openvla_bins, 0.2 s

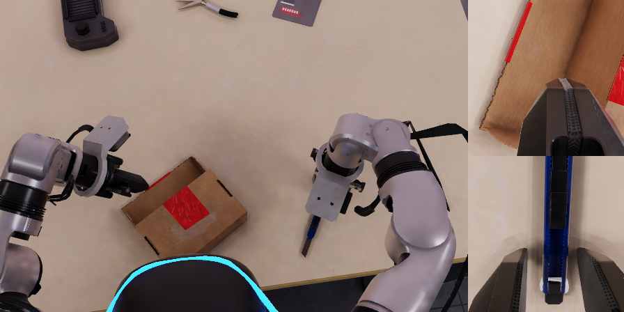R 159 57 822, -3 50 87, -92 -35 17, 29. L -146 47 776, 61 25 75, 74 14 -65, 0. Camera 791, -1 -40 -92

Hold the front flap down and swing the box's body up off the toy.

125 119 109 129 127 131 93 128 128 128 128 128 128 0
